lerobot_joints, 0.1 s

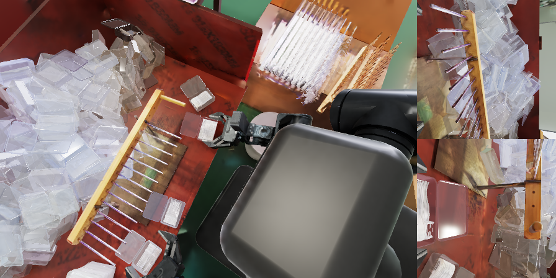R joints 44 -22 10 -126 -9 9 -2, 312 -164 40, 88 30 -38, 32 -95 0, 86. L joints 71 12 6 -150 9 5 0, 255 224 166, 95 -14 -27, -14 -99 0, 107. Camera 171 38 798, 15 -22 -96, -83 -55 0
{"right_j1.pos": 44.3, "right_j2.pos": -22.0, "right_j3.pos": 9.6, "right_j4.pos": -126.5, "right_j5.pos": -8.8, "right_j6.pos": 9.3, "right_j7.pos": -2.5, "right_grip.pos": 81, "left_j1.pos": 70.7, "left_j2.pos": 12.3, "left_j3.pos": 5.5, "left_j4.pos": -150.4, "left_j5.pos": 9.0, "left_j6.pos": 4.7, "left_j7.pos": -0.4, "left_grip.pos": 100}

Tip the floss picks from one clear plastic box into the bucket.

{"right_j1.pos": 45.3, "right_j2.pos": -23.4, "right_j3.pos": 8.3, "right_j4.pos": -127.1, "right_j5.pos": -9.8, "right_j6.pos": 8.9, "right_j7.pos": -1.0, "right_grip.pos": 68, "left_j1.pos": 70.7, "left_j2.pos": 12.3, "left_j3.pos": 5.5, "left_j4.pos": -150.4, "left_j5.pos": 9.0, "left_j6.pos": 4.7, "left_j7.pos": -0.4, "left_grip.pos": 100}
